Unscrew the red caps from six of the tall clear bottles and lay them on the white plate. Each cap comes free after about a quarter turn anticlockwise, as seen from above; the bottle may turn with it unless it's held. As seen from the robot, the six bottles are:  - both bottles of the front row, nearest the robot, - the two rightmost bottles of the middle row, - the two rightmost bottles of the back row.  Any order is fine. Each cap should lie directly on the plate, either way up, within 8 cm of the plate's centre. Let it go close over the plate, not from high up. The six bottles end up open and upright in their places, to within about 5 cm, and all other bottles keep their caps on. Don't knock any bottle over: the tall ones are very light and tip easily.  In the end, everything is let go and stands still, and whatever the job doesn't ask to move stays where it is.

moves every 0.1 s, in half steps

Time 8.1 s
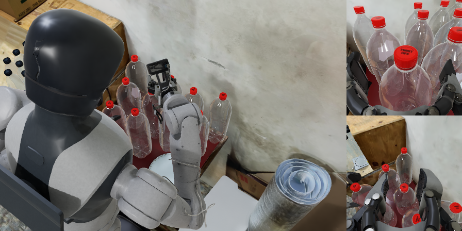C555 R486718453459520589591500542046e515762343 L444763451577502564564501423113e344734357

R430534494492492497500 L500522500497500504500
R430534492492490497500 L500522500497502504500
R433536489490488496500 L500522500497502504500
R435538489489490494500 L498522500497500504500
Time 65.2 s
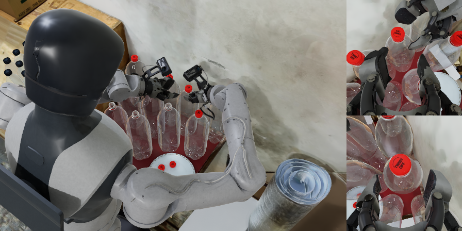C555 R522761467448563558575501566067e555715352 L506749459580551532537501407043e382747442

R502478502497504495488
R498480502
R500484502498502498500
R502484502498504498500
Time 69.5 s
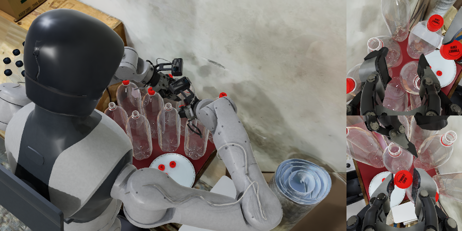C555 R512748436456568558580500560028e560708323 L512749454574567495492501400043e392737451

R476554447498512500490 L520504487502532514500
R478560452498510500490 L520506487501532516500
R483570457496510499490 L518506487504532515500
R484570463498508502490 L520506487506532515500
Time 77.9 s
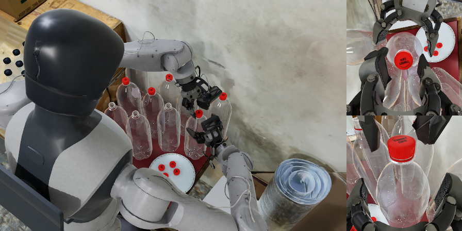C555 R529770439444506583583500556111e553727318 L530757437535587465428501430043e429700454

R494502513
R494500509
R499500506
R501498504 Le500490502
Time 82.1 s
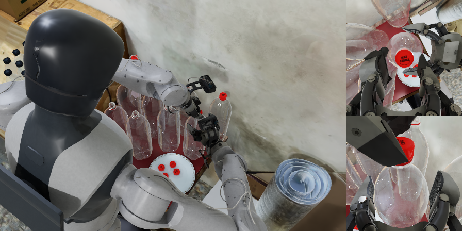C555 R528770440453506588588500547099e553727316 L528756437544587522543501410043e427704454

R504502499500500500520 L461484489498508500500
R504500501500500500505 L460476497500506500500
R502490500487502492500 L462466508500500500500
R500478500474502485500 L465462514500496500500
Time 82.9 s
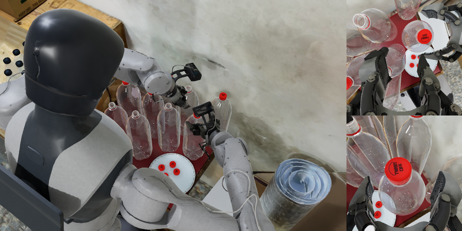C555 R527765439457540581588502547091e556717312 L515745442543587523546501411043e417698461

R502458502474500483478
R501462504480500486485
R499468504486500489491
R499478506493498493500 Le500486502
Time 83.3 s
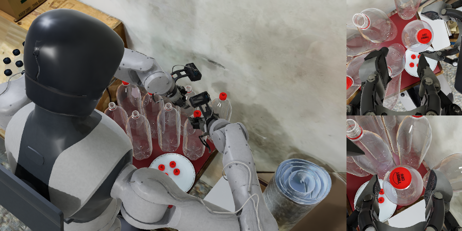C555 R527760439461556573588501547074e557715314 L515745441543587523546500411043e417698461

R499480506495498495486 Le498484502
R502484502489500494486
R501480504489502492491
R499476506489500492500
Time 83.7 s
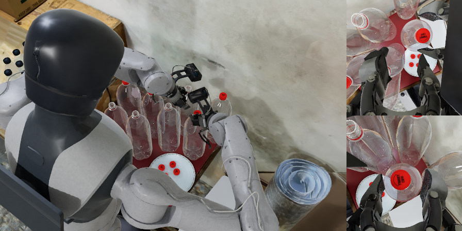C555 R527758439464564568588501547060e558714317 L515745441543587523545501411043e417696461

R497480504491500494500
R499484506
R499492504
R502496502
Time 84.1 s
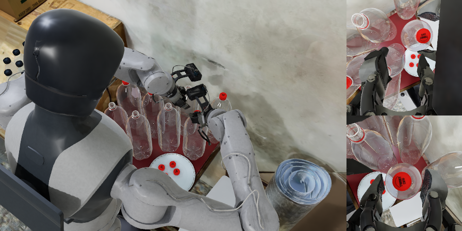C555 R527757440465566566588500547060e558714319 L515745441543587523546501411043e417696461

R502496502
hold
hold
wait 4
R499500496500500500485
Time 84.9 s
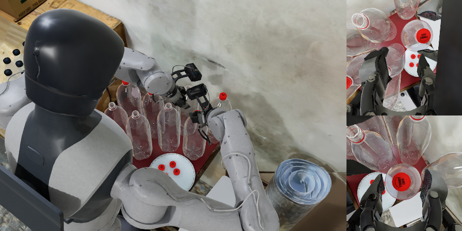C555 R527756440465566566588500547058e558714319 L515745441543587523546501411043e417696461

R497500491500500500485
R497500491500498500460
R499500496500496500460
R498500498500488500464
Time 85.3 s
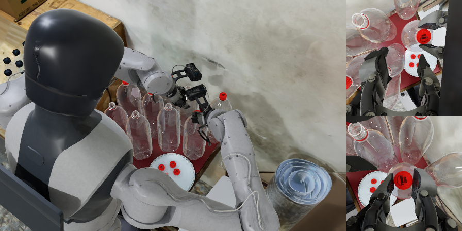C555 R526756439464566566588500548029e558713318 L515745441543587523546501411043e417696461

R500500500500482500472
R502492500500482500472
R502486500500482500472
R502470502500490500490
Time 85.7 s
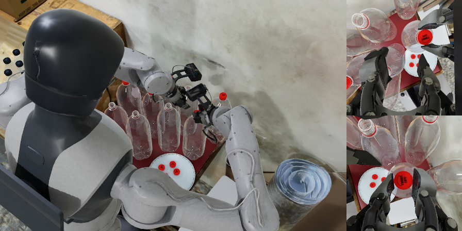C555 R526754438455566560580501560029e559713321 L515745441543587523546501411043e417696461

R503458505
R502470502
R500488502
hold
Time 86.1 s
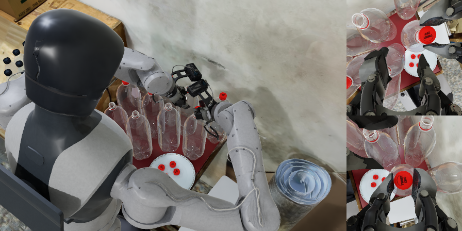C555 R527749439455566560580500560029e559712321 L515745441543587523546501411043e416696461

hold
R508502479 L521498518504512489500
R517504458 L543496534510526479500
R515516446498506500490 L548502541508528477500
R505526446498508500490 L550506539506528479500
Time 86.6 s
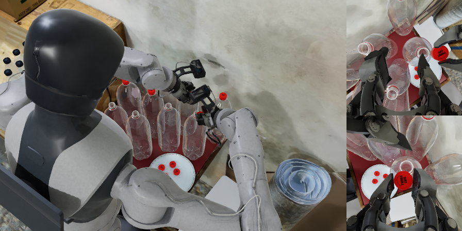C555 R528751432456566561581500559029e558710314 L524744447559579518529501404043e413701462

R487540445498508498490 L548512541506528477500
R476550447496508497490 L548516541504526476500
R466558450496508499490 L543524536502524478500
R467560454498508502490 L543524536502524478500e491544492
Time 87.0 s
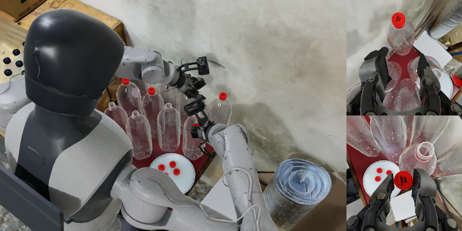C555 R524759423461566564585499553029e556707305 L534747454574567507508502400043e409708462

R467564456496506501490 L532524528501518484500e495538491
R468566460496506499490 L523522522498512488500
R467568466 L521514510498512489500
R467570466498502502490 L518512511499510492500
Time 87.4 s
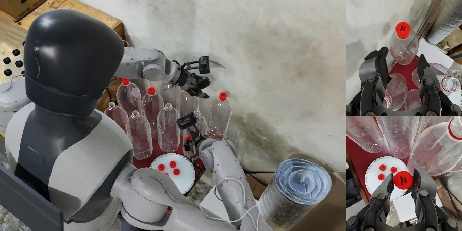C555 R519771417464567565587499550029e554707301 L539750459580560499498501400043e409713461

R471570469498504502490 L519512509499510492500
R471570469496504501490 L519514507499510492500
R469570470496504501490 L517516509499510492500
R464570472 L517516507499510492500
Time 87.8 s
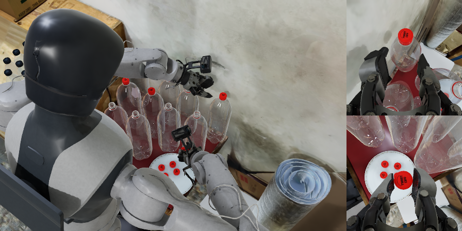C555 R514784412466567566588499547029e554709301 L543752461584554493491502400043e411715460

R463570469497502504490 L515518509499510494500
R467570468 L515518507499510494500
R467568468498504502490 L510512504499504496500
R465566468 L504508499
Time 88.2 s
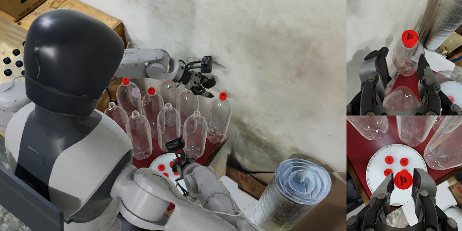C555 R508797407468567567590499544029e553714302 L545755463585551489486501401043e412716459

R461566465496502501490 L503502494
R463566465496504501490e488538498 L503500496
R465568468e484540497 L501500496
R467568470 L501500496
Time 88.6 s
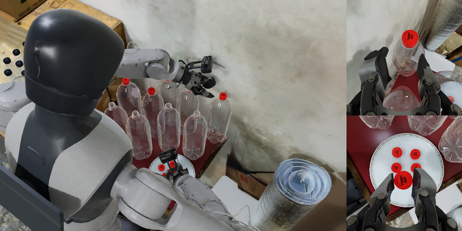C555 R503810402469568567591499542029e551721303 L545755463585551489486501401043e413716459

R476566476498502502490 L501500494
R479558480 L501500494
R483546483 L501500494
R488526490 L501500494
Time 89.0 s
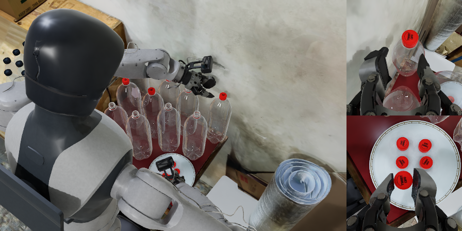C555 R500820399470568566591500541029e549726304 L545755463585551489486501401043e413716459

R493522493 L501500494
R495524495 L501500496
R495526493498502500490
R495520495
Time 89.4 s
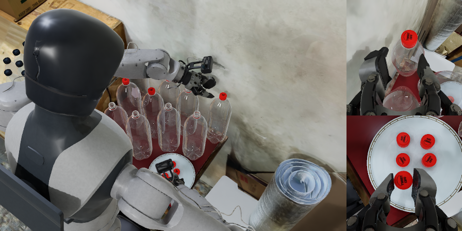C555 R499824399471569566592500540029e548729305 L545755462585551489486501401043e413716459

R495516495
R495516495
R495516495
R495516495
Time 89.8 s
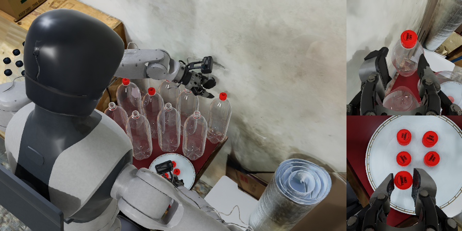C555 R499826398471569566592500540029e548730306 L545755462585551489486501401043e413716459

R497514495
R495508495
R494502497
R496502497
R496502497
R496502497
R496500497
R497500495
R499500496
R498500498
R498500498
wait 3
R498512498 L517502493500510500500
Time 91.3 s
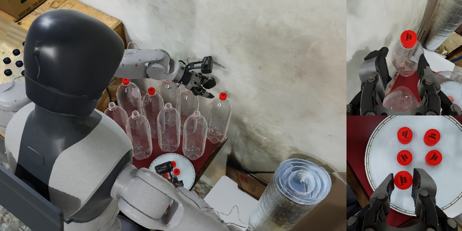C555 R499828398471569566592500540029e547731306 L545755462585551489486501401043e413716459

R498522498 L537504486500518500500
R498526498 L544502489500516500500
R498522500 L542504493502514500500
R498512500500500500515 L533504497502512500500
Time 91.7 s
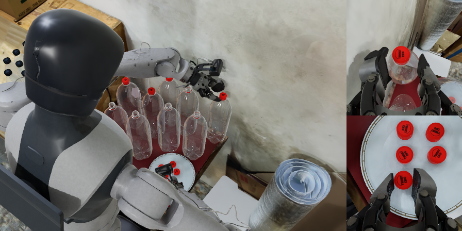C555 R499832398471569566591500540029e547733307 L553756458583551476471501404043e424714453

R498502500500500500515 L527502498502510500500
R500484500500500500513 L513502504
R502468502 L505500505
R515450507502500500512 L499502506
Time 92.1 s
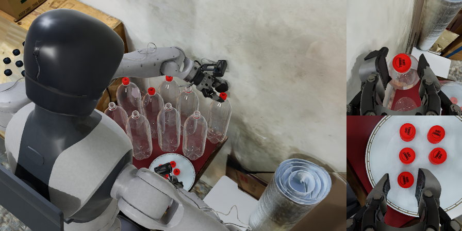C555 R498828397470569566591501541044e547731306 L556756458582551473468501405043e430712450

R524438512504500501512 L499500506
R538436517504502501540 L499500504
R543440520504502501535 L499500504
R555448523506502499523 L499500504
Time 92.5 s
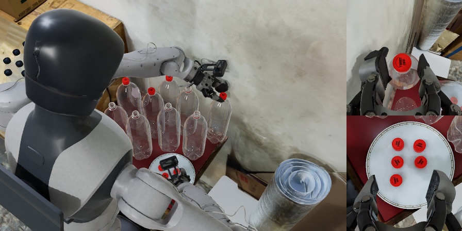C555 R503818400469567567591502541081e550724303 L556756458582551473468501405043e430712450

R558452526508502499506 L499500504
R562456529508502501500 L499500504
R562456529506502501500 L499500504
R566458529506502499500 L499500504
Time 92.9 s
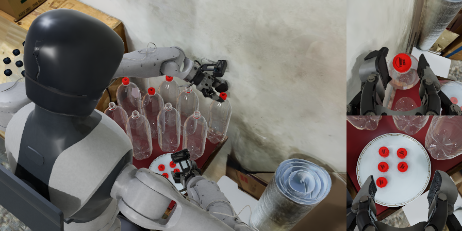C555 R514808405468563570591502541086e552718302 L556756458582551473468502405043e430712450

R564456529508502499500
R562456531508502501500
R560454530508502501500
R560452530508502499500
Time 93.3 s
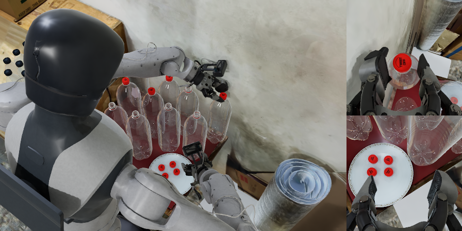C555 R525800410467559573591501540086e553714301 L556756458582551473468502405043e430712450

R560452528506502501500
R558450530506502501500
R560450530508502499500
R556450530508502501500
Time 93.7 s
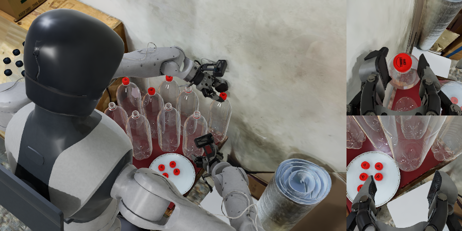C555 R535790415466556576591501540086e553712301 L556756458582551473468502405043e430712450

R557450532508504501500
R555450534508504499500
R553450535508504501500
R548450539510504502500
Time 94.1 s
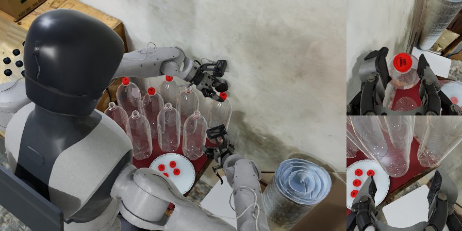C555 R544781421467551579592501539086e554711302 L556756458582551473468502405043e430712450

R545450544510504502500
R541450547511506504500e500522514
R538450551511510504500e499524516
R529460554511512504500
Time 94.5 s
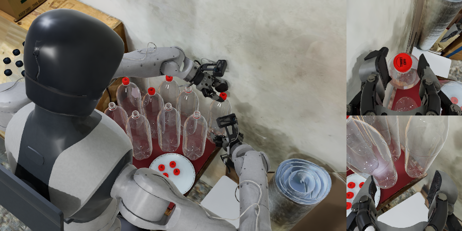C555 R552772429469546583594500535086e554714304 L556756458582551473468502405043e430712450

R523464559513514504500
R519462566515514505500
R515464567513514504500
R509474566512512502500
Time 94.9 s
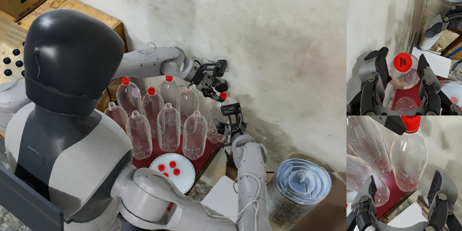C555 R556766442478537590597500524086e554720311 L556756458582551473468502405043e430712450

R503480565510510502500
R496494560506506501500
R491502553
R493506543
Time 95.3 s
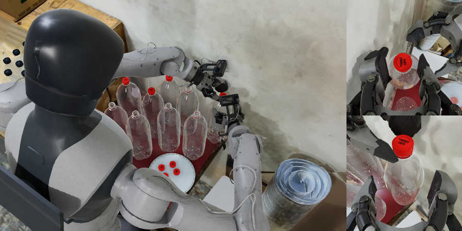C555 R556765452481534592598499521086e554725318 L556756458582551473468502405043e430712450

R494506535
R495506530
R494506523
R497504520
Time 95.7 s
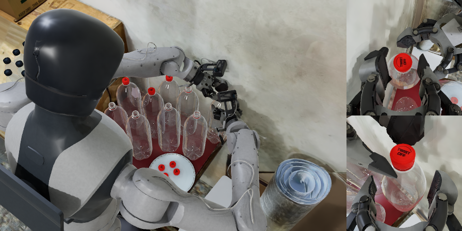C555 R555767458481533592598500521086e553728323 L556756458582551473468502405043e430712450

R497504516
R498502514
R498504514
R500504514e494516513
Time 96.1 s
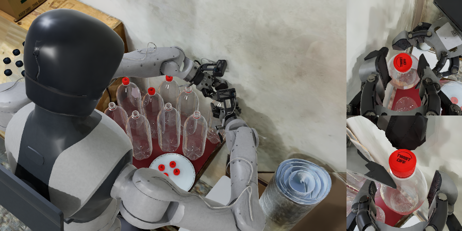C555 R554767461481533592598499521086e553729326 L556756458582551473468502405043e430712450

R498502512e494514511
R499500508
hold
hold
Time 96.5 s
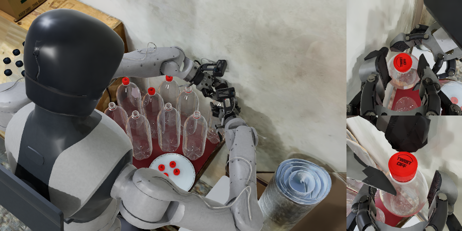C555 R554768462481533592598500521086e552731327 L556756458582551473468502405043e430712450

hold
hold
R502498502500500500472 L500500502
R501498504500500500472
R501498504500500500481 L502500500500498500460
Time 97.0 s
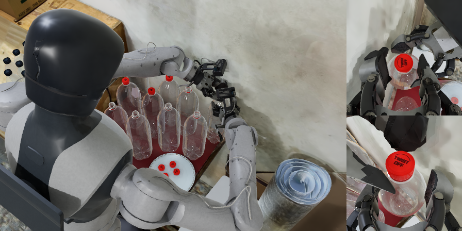C555 R554768462481534592598500521076e552731327 L556756459582551474469502405043e430712450

R500498502500500500484 L500500498500498500460
R500498500500500500484 L501500496498498500470
R500498500500500500484 L501500496498496500472
L500500498500484500472
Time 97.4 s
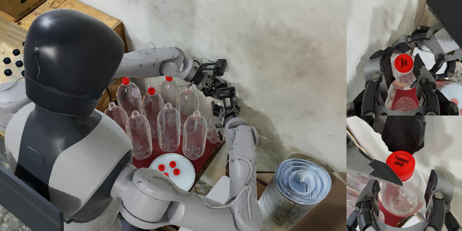C555 R554768462481534592598500520075e552731327 L556756459583551478473502404029e428713451

L500502498500472500472
L497502495498468500490
L497502493498468500490
L497502493500468500490
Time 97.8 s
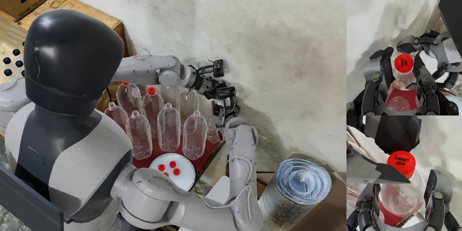C555 R554767463481534592598500521074e552731327 L556756460586550499498502400029e423717453

R500502500 L497502493500468502490
R502502498 L499502494498468502490
L499502494498468500490
L499502492500468500490
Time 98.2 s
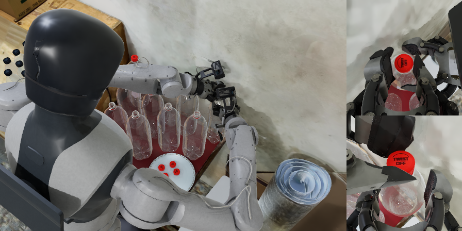C555 R554767463480533592598500521073e552731327 L556756460584551518520501402029e423719452

L499502492500468500490
R504502499 L501502492500468500490e523520471
R504502499 L501502492500468500490e528520468
R504502499 L501502492498482500518
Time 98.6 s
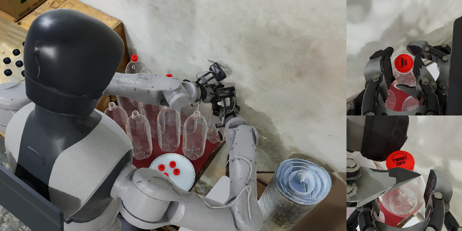C555 R554767462480533592598500521073e552731327 L555756461577550540545502411029e428722447

R504502499 L504502490498496500518
L501502494498504500515
L501500494498508500500
L500498498500520500500
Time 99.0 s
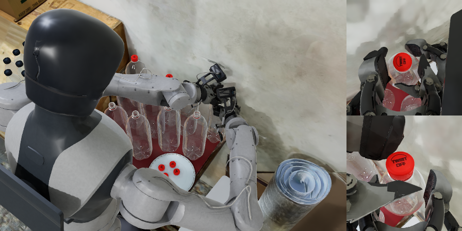C555 R554767462480533592598500521073e552731327 L556756459578551536541501409045e427723447

L502498498500530500500
L499496504500532500500
L499496504500532500500
L499496506500532500500
